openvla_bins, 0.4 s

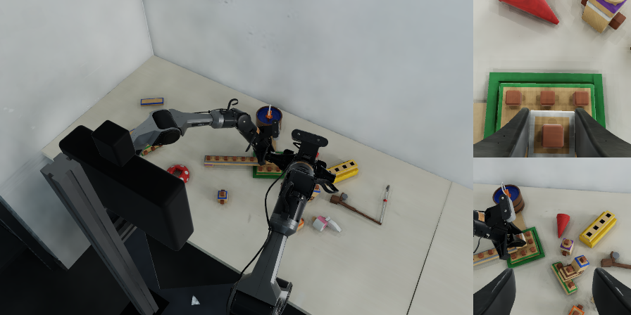R 172 8 1007, 21 -21 96, 93 34 -13, 58. L 127 -7 1408, 54 54 64, -5 79 -61, 31. Camera 1176, -1 -61 -79

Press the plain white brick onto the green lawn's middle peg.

128 128 128 128 128 128 151 127 128 131 128 128 128 0
